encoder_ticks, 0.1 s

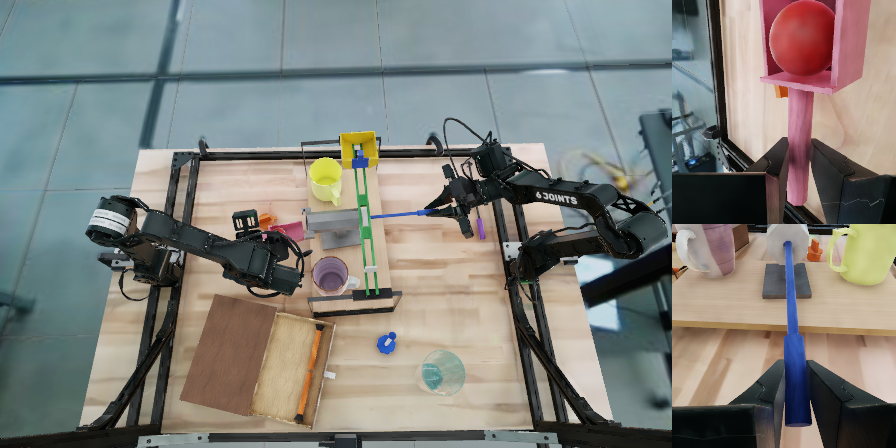R joints -59 73 23 -5 -55 -50, 137 -219 106, -13 88 -46, 99 14 0, 13. L joints -12 100 60 -71 -41 -26, 67 225 107, 70 14 -70, -70 -9 -71, 14. Camera -304 5 1036, 40 1 -92, -1 -100 -2
1380,2882,2307,1986,1428,1481,13,1913,3191,2736,1235,1587,1747,14

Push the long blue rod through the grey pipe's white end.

1356,2880,2311,1951,1417,1442,0,1913,3190,2735,1235,1587,1747,0
